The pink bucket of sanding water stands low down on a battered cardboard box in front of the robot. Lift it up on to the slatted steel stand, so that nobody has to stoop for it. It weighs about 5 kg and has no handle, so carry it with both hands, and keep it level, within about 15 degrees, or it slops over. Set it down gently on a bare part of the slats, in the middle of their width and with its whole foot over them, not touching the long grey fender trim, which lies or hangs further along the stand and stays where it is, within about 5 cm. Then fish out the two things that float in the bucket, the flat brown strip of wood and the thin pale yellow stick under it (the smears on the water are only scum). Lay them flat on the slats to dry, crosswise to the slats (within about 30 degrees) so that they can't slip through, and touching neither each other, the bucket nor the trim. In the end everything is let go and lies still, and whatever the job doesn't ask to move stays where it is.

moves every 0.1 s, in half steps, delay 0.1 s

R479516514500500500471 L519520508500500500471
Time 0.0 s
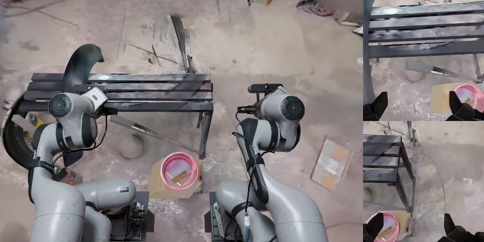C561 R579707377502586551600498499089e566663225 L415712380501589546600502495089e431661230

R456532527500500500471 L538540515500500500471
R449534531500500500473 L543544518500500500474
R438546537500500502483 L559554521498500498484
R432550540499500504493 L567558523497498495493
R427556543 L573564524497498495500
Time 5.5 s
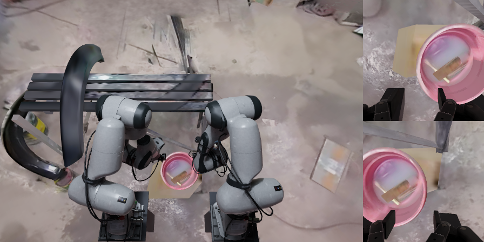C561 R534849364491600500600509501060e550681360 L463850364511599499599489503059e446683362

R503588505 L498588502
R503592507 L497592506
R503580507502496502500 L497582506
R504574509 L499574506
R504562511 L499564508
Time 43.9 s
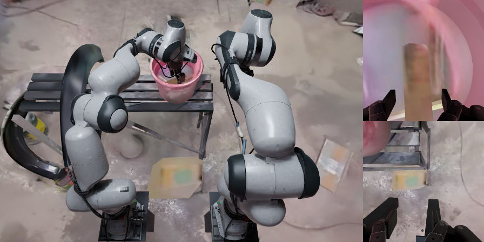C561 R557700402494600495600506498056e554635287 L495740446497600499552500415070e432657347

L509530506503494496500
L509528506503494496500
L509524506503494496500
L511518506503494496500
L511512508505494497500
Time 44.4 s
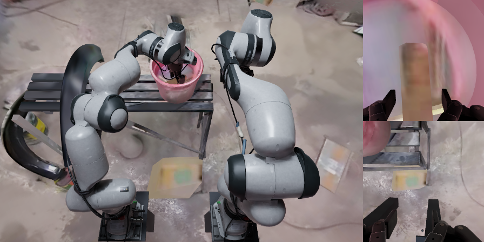C561 R557700402494600495600506498056e554635287 L495744446497600498552500415070e432658347

L511510508505494495500
L511510506505494495500
L509510506503494496500
L508508501503494496500
L506504501
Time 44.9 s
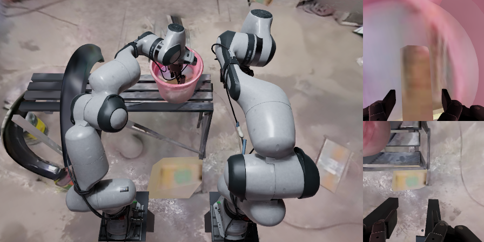C561 R557700402494600495600506498056e554635287 L496745447498600500554501416070e432658347

L504502501
hold
hold
L502496498
hold
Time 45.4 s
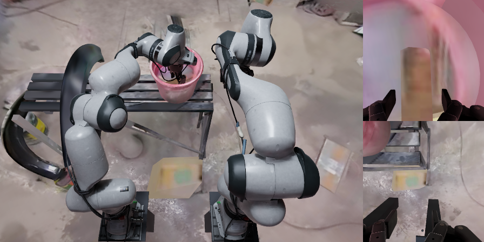C561 R557700402494600495600506498056e554635287 L496745447499600500555501416070e432658347

hold
hold
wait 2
L498500500500500502460
L498500500500500502460
L498500500500500502460
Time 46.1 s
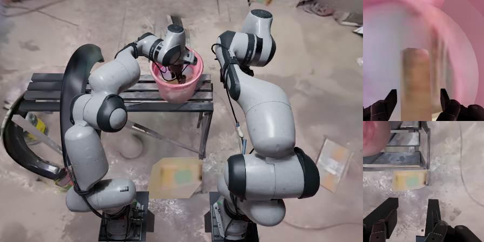C561 R557700402494600495600506498056e554635287 L497745447499600501555501416062e432658347

L498500500498500500460
L498500498498500500460
L500500498498500500460
L500500498498500500460
L500500498498500500460
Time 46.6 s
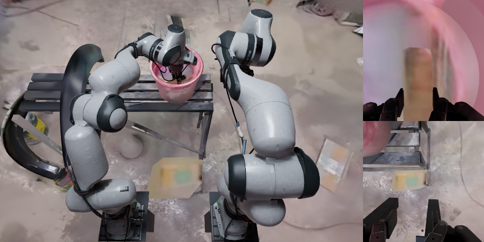C561 R557699402494600496600506498056e554635287 L497745447499600501555501416043e432658347

hold
hold
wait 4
L502476500
L502450500
L502410502
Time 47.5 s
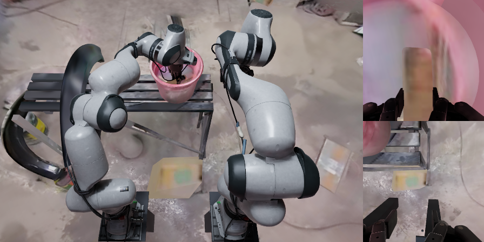C561 R557699402494600495600506498056e554635287 L496744447498600500555501417043e432657347

L504376501
L486356497502496498490
L470346495502490498490
L439364491502478498490
L415386488501466496490
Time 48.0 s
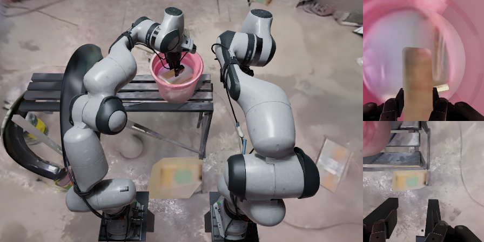C561 R557699402494600495600506498056e554635287 L494726447497600500558501418043e432655345

L401424488501460496490
L397454487500458498490
L411478486500462500490
L416494480502462500490
L417500477502462500490
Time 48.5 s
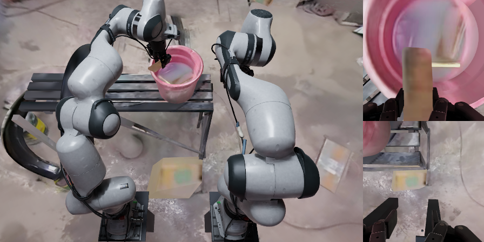C561 R557699402494600495600505498056e554635287 L475710446499600499576500435043e428649338

L420500479504464501490
L416500482506464501490
L411500486506462501490
L419502487506464499490
L416512491508462499490
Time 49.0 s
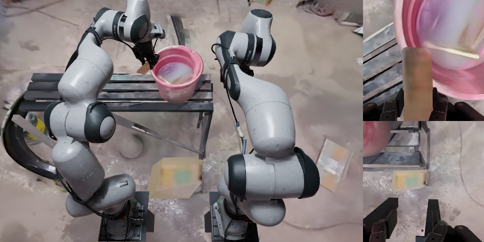C561 R557699402495600495600505498056e554635287 L459710443498600496588500453043e424645332

L416520493508460499490
L424524492508464499490
L430540493508462499490
L434552496508462499490
L442556497508464499490
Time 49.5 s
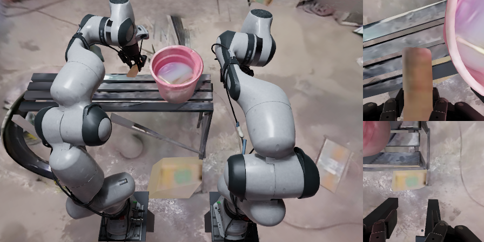C561 R557699402495600495600505498056e554635287 L444714443499600497597501474043e422643327

L455570502506468499490
L467580504506470499490
L474588507506472499490
L486566510508480499490
L491570515508488499490
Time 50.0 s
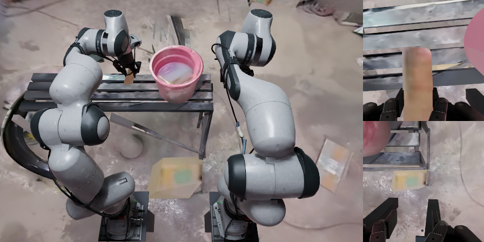C561 R557699402494600495600505498056e554635287 L436728442499600496600501492043e420643327

L495576517508492499490
L496588522508494501490
L494572519506494501490e503510517
L494576521506496503490e504512523
L496580524508498503490
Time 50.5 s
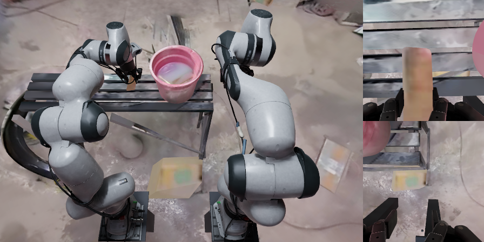C561 R557699402494600495600505498056e554635287 L436740443500600496600500497043e419644329

L499588526508498503490
L496570522508500503490
L494574521508500503490
L494574521508500503490
L494576519508500503490
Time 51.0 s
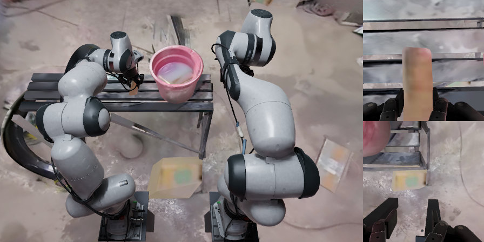C561 R557699402494600495600505498056e554635287 L436755445501600496600499497043e418648335

L495572517508500503490
L497562516508500503490
L495550515507498505490
L495538513507498505490
L495530513507500505490
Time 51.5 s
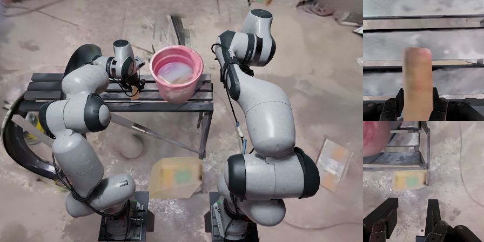C561 R557699402494600495600505498056e554635287 L435767446501600496600499498043e417651340

L496524511509500504490
L496522511509500504490
L494522511508500503490
L494524509507500505490
L496522511507500505490
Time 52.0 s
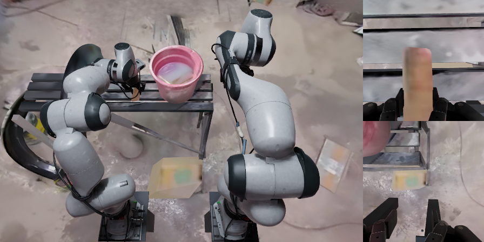C561 R557699402494600495600505498056e554635287 L435771446501600496600499498043e417653342

L496516511508500503490
L498510512508500503490
L496506511508500503490
L496504511508500503490
L496502511508500503490
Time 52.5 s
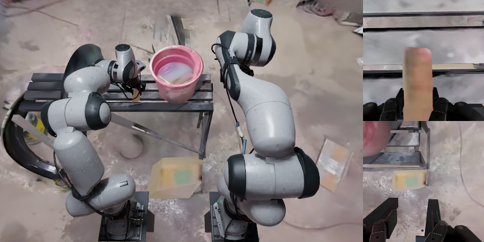C561 R557699402494600495600505498056e554635287 L435773447501600496600499498043e416654343

L497504508508500503490
L498502502
hold
L498498498
L496494497
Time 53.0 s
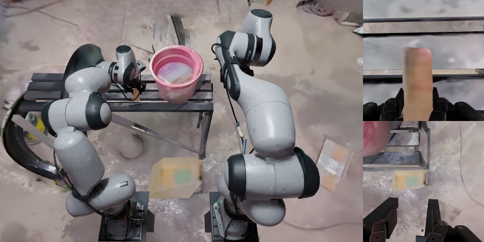C561 R557699402494600495600505498056e554635287 L435774448499600499600501498043e417654343

L496494497
L498494498
L499494496
L499496496
hold
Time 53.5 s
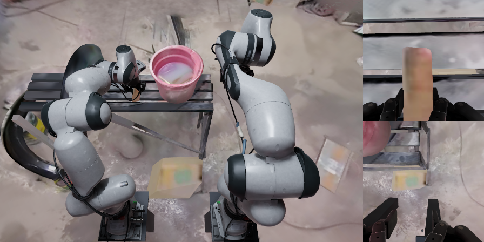C561 R557699402494600495600505498056e554635287 L435774448499600500600501498043e417653342

hold
hold
hold
hold
L502500502498500500521
L502500502498500500521
